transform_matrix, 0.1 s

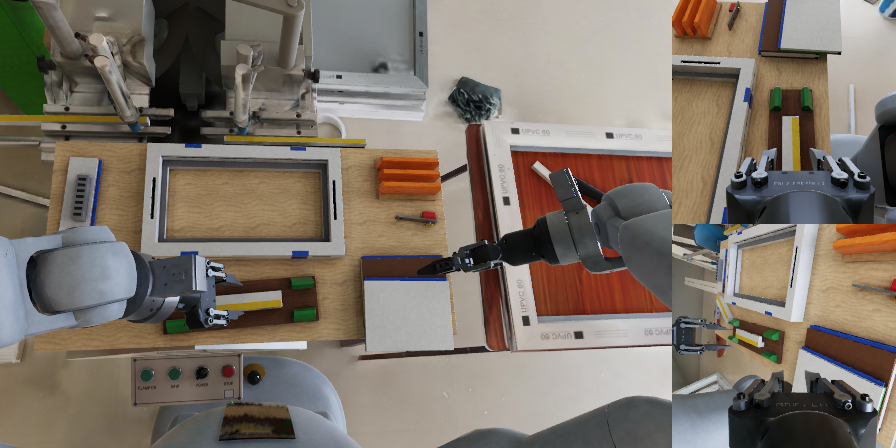R 289 -255 316, -13 75 -64, 16 -62 -77, 25. L 244 31 279, 6 -50 -86, -99 -11 0, 41. Camera 142 9 1068, 27 -15 -95, 0 -99 16
right matrix: 0.978 0.161 -0.133 0.289 0.206 -0.623 0.754 -0.255 0.039 -0.765 -0.643 0.316; gripper: 0.025
left matrix: 0.094 -0.994 0.057 0.244 -0.858 -0.110 -0.502 0.031 0.505 -0.002 -0.863 0.279; gripper: 0.041

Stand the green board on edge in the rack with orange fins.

right matrix: 0.995 0.097 -0.033 0.262 0.080 -0.534 0.842 -0.251 0.064 -0.840 -0.539 0.327; gripper: 0.026
left gripper: 0.042
